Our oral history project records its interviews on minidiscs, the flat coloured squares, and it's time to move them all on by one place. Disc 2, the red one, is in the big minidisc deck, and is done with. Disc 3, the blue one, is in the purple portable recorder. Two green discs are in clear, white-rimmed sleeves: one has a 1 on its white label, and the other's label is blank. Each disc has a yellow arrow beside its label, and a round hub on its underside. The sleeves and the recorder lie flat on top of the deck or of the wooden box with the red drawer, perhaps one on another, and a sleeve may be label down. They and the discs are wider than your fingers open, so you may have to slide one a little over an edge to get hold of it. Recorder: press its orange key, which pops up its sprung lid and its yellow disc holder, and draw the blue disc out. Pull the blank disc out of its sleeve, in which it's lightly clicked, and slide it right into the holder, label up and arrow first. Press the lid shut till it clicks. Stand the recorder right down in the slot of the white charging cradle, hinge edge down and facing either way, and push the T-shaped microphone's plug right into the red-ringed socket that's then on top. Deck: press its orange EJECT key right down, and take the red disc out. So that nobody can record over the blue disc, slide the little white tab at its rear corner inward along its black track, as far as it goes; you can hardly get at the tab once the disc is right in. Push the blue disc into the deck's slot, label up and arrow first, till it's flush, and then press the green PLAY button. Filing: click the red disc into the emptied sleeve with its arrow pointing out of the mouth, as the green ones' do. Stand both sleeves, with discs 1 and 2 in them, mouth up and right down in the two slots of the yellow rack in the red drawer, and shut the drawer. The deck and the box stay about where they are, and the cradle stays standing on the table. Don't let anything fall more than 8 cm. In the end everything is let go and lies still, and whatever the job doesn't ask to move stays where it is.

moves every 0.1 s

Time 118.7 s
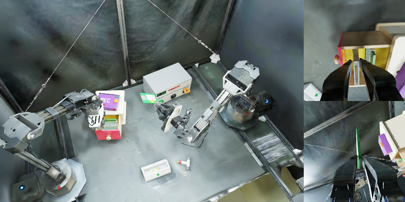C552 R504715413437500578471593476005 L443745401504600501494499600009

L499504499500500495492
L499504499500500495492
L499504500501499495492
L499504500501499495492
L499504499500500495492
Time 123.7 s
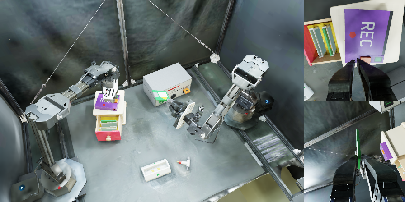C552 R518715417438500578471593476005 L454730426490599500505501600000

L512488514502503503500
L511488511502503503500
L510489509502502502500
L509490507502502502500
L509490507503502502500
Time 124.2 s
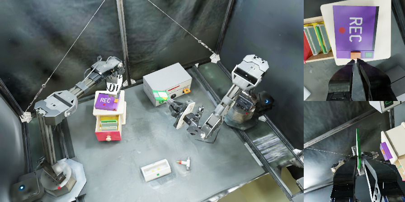C552 R518715417438500578471593476005 L457728431484599500507501600000

L508489507503502502500
L508489506502502501500
L507491503502502500500
L506492502502502500500
L505492501502502500500
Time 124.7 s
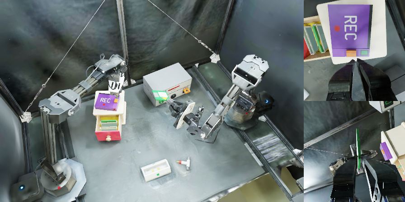C552 R518715417438500578471593476005 L458727433482598500508502600000

L504492500
L505492499503501499500
L504492500503501499500
L505492499503501499500
L504492499
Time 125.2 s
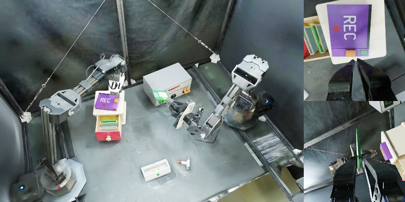C552 R518715417438500578471593476005 L459727434482598500508501600000

L504492499
L504492498
L504492498
L504492498
L503492499
L502498497503502499500
L500505495503502499500
L499508494504502499500
L500505493504502499500
L500501494504502500500
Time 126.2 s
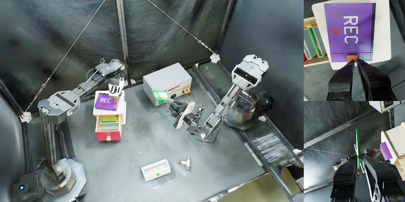C552 R518715417438500578471593476005 L458733432482598502510500599000

L502497495504502499500
L502496497503501499500
L502498497
L502499497
L502499497
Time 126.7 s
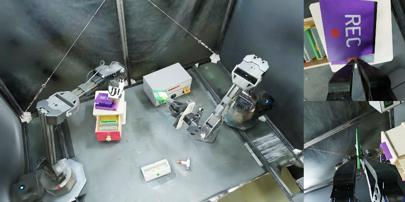C552 R518715417438500578471593476005 L458735432482598504511498599000

L502500497
L502503497
L502502497
L502502496
L502501496
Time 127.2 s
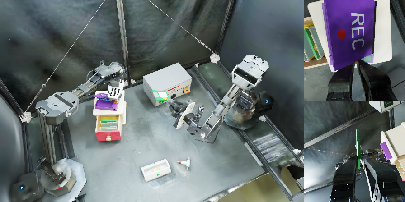C552 R518715417438500578471593476005 L458735433483598505511497599000

L502501496
L502501496
L502501496
L502501496
L501501496
L501501496
L501501496
L501501496
L502501495
L502501495
L501501496
L502501496
L502501496
L502501495
L502502495
L502503494
L503503494
L503504493
L503504494
L503504493
L503504493
L502504494
L502504494
L503504493
L503504493
L503504494
L503504494
L503504494
L503504494
L503504494
L503504494
L503504494
L503504494
L503504494
L503504494
L503504494
L508497494
